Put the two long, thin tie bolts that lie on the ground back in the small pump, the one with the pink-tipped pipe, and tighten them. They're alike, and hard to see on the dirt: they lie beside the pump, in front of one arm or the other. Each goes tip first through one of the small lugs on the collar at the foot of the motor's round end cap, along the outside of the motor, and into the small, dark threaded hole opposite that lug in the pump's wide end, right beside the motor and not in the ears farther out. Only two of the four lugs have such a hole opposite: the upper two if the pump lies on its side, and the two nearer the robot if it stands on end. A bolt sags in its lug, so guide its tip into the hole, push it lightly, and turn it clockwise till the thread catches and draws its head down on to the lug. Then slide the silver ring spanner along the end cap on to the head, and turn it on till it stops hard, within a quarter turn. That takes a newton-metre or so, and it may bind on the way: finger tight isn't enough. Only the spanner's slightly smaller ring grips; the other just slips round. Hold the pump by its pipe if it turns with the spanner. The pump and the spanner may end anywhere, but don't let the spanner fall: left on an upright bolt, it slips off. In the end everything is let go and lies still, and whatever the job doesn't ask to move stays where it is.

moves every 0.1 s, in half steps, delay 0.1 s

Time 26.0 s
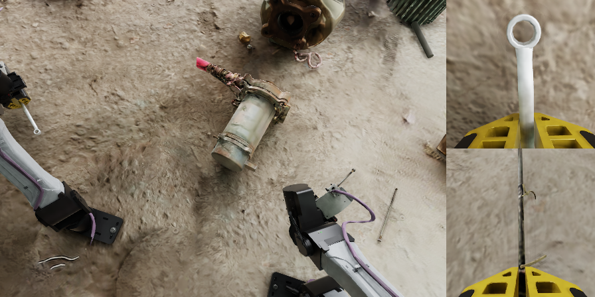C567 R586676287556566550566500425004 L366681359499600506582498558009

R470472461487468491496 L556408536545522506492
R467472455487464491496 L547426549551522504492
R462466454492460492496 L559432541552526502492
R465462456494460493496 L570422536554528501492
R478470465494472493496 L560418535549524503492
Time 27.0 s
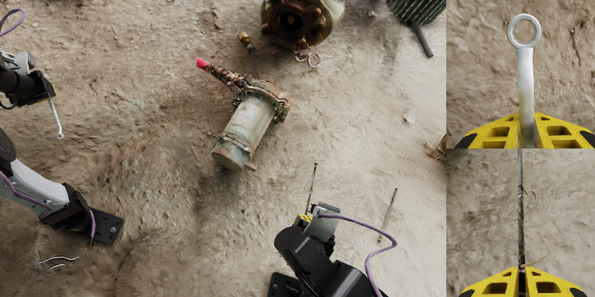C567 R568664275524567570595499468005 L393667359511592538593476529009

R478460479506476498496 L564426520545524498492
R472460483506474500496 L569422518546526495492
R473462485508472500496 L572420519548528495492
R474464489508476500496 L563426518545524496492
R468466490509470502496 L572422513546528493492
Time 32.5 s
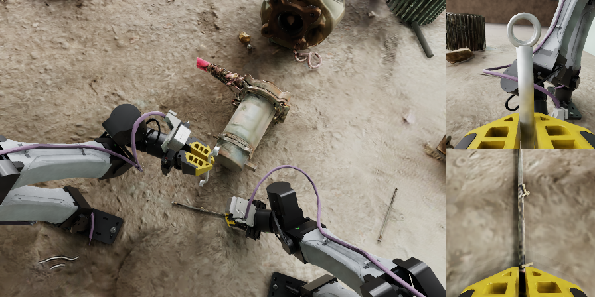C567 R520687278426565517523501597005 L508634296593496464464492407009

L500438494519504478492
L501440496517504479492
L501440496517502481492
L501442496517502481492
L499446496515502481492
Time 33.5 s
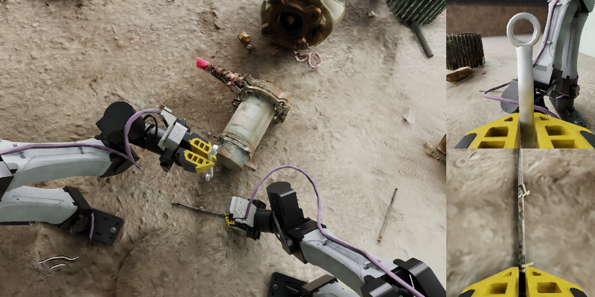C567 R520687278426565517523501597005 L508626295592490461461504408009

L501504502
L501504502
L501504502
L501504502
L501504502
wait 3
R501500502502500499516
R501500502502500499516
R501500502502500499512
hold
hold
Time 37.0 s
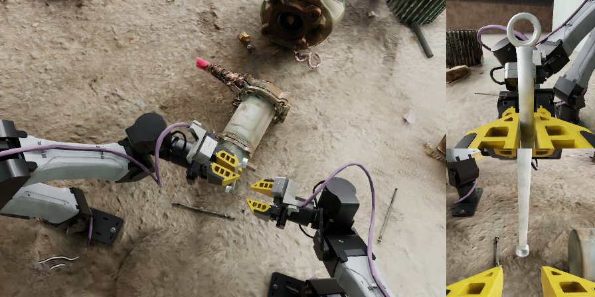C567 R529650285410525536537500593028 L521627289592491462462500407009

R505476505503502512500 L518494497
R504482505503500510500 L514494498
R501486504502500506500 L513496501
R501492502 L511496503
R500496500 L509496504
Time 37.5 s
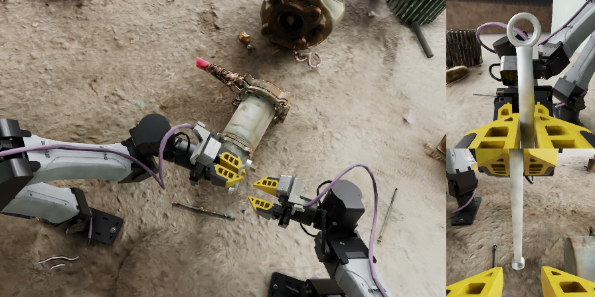C567 R530647286410520538538500592028 L523627288592491462462500408009

R500496500 L509496502505502496492
R500496500 L509496502505502496492
L506496500
L502494499
L499496498
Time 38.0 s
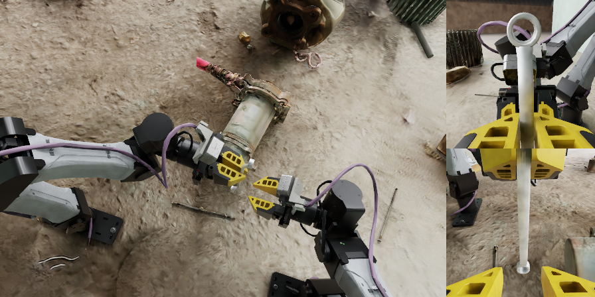C567 R530646286409519537538500592028 L524627289592491462462501408009

L499496496
hold
L499496498
hold
hold
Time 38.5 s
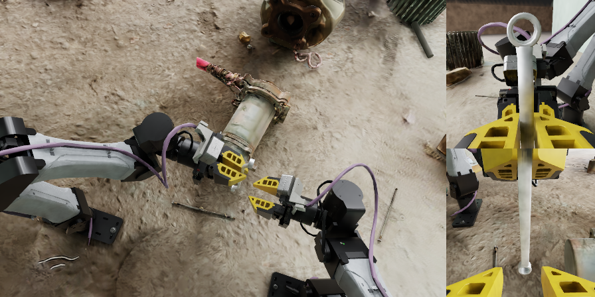C567 R530646286409519537538500592028 L524627289592491462462502408009

hold
hold
hold
R494496510502502501500
R491492519504506501500
R480492524504506501500
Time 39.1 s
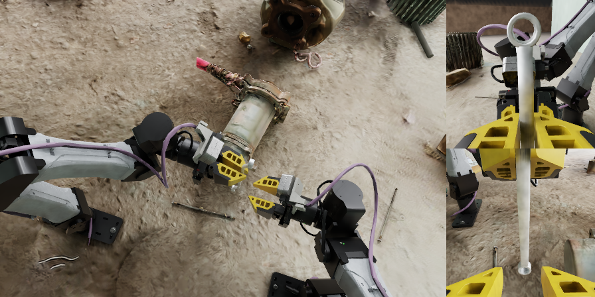C567 R530646286409519538538500592028 L524626289592490461462503408009

R474494524504506501500
R477496521504506499500
R481496520504506499500
R484498517
R482498516502504499500
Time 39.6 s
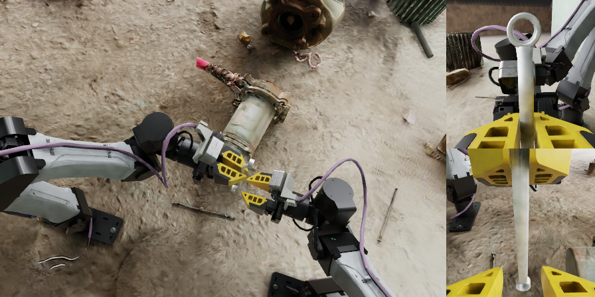C567 R526646288409518537538500592028 L524626289592490461462503408009

R483498515
R483498515500502500500
R483498515
R485496514
R491490513
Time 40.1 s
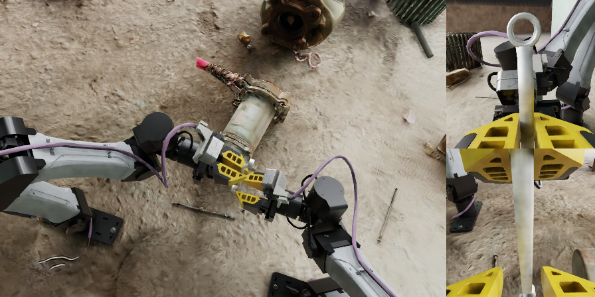C567 R522648289409519536537502593028 L524626289592490461462503408009

R496488514506504498500
R497488513506504498500
R497488511
R497488511
R497488511
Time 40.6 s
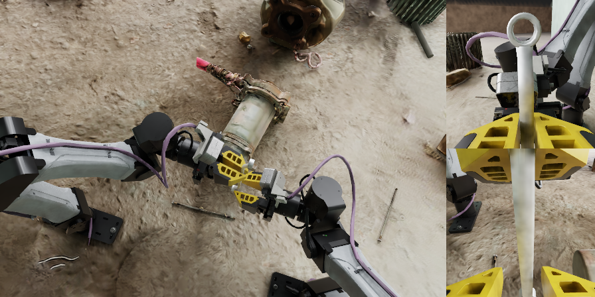C567 R522648289409519536537502593028 L524626289592490461462503408009

R498490509
R499494504
hold
hold
hold
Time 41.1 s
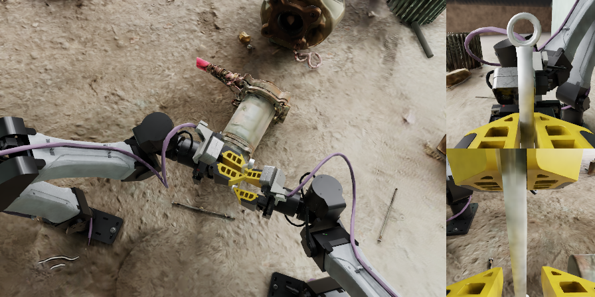C567 R522646291409519538539500592028 L524626289592490461462503408009

R500500500500500500471
R500500500500500500471
R500500500500500500488
R500500500500500500492
R500500500500500500492
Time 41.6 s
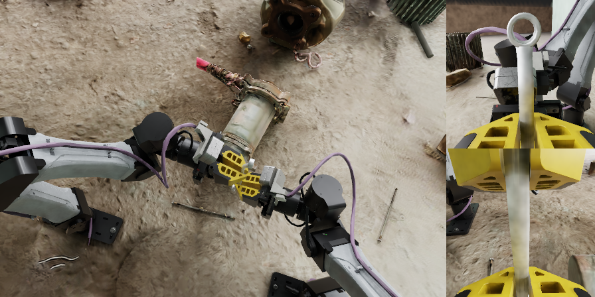C567 R521646291409519538538500592008 L524626289592490462462503408009

R500500500500500500492
L499502498500500500527
L499502498500500500527
L499502498498500501520
L498502501
L499504502
L499504502
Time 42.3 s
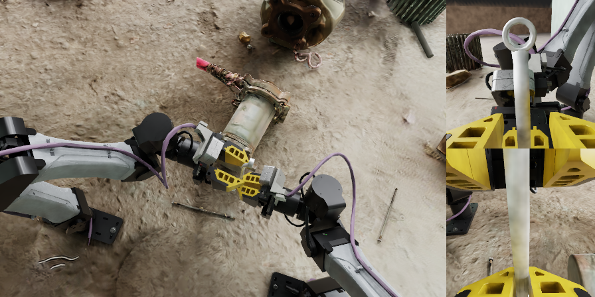C567 R522646291409519538539500592008 L524626289592490461461503408034

R525506485496498499492 L470510511501500504500
R550512469493496498492 L443514520502500508500
R549510466493494498492 L440516517502500508500
R545524467481500493492 L447540504505498524500
R541544468466508489492 L462572490507498540500
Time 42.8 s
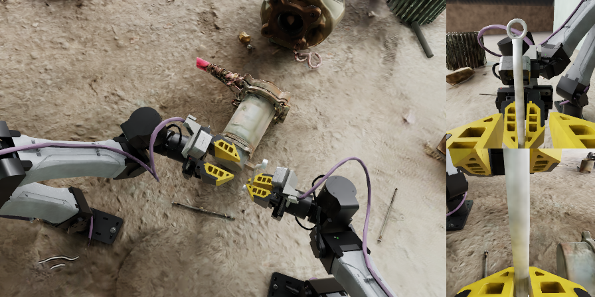C567 R528646290411521541542500591008 L518626292592491463463504407034

R544550473456514485492 L463602486509496554500
R546546479455520481492 L463622487509492562500
R545542481457522479492 L461626488510490564500
R545542483456524477492 L459620489512488563500
R550540486456526477492 L459604489515488560500
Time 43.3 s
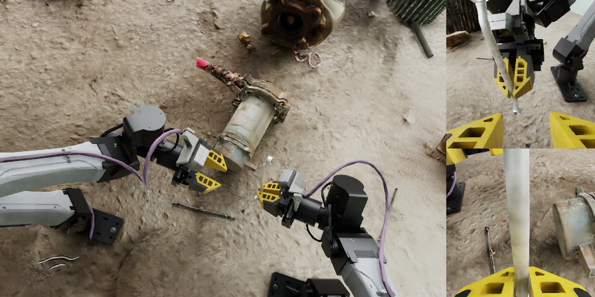C567 R536652288419538544552514584008 L513639290592518466465500406034

R551540488456526477492 L459590489518490557500
R553540487456528477492 L460582492520490555500
R552542485456528477492 L457582493521488554500
R552540485457528479492 L457582493521488554500
R553538487457528479492 L455578494521488554500
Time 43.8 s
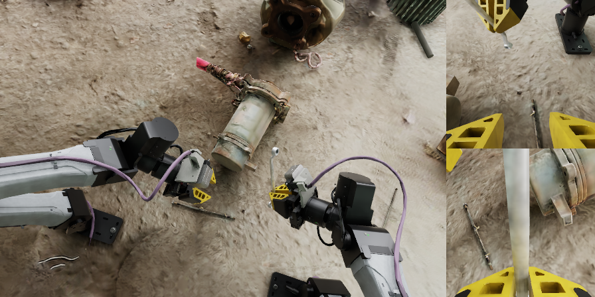C567 R545658288434560545568523570008 L508653286583549473470498405034

R553538487457530479492 L458576497521488552500
R552536485457530479492 L458576497520486550500
R552534485457532479492 L474580495517492537500
R554534485457532479492 L488582495513496525500
R554534485457532479492 L487574497507498519500
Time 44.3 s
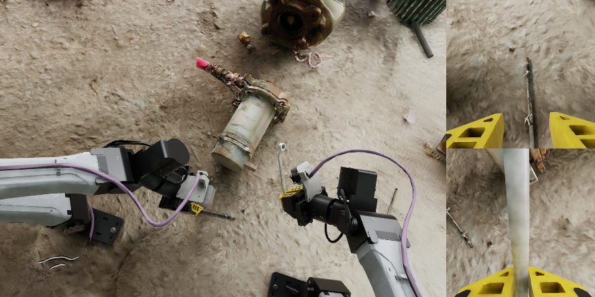C567 R554664288451578538582526552008 L504666283568571482473502404034

R554534485455534479492 L479566498502498516500
R553532483455534479492 L481538499501498510500
R553530483457534479492 L486522502
R555530480457534479492 L490514501
R554530479457534479492 L487516499
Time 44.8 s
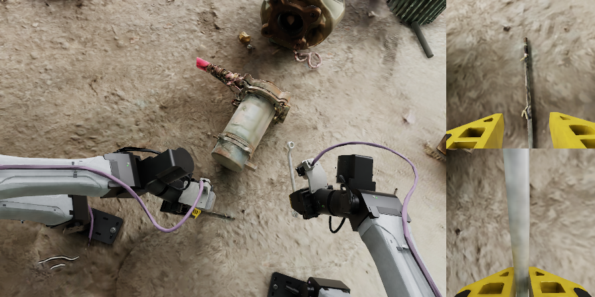C567 R564669288469592525592523530008 L503673282563576484473501404034

R554530477457534479492 L487516499
R554528477457534479492 L487516499
R553528475457534479492 L487514499
R553526475456534477492 L489512499
R553526473456534477492 L494506500
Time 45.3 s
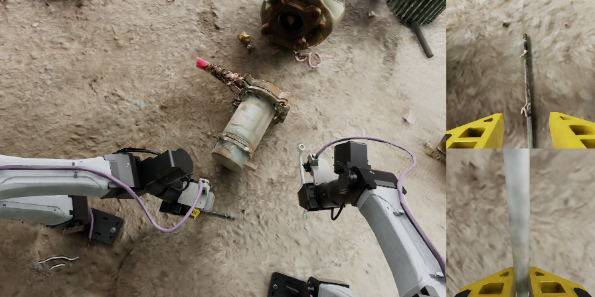C567 R573675289485599507599515509008 L502674282562577484474501404034

R552526471454534478492 L496504499
R545530477461530480492
R536532481470524483492
R529528484478518489492
R520524482483514492492
